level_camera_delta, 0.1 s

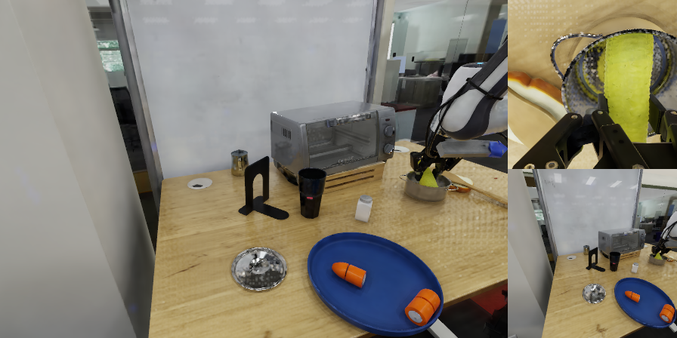R 532 368 704, 2 97 24, -100 0 9, 42. Camera 422, -2 41 91, 100 4 0

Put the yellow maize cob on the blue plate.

R500491501498500500461
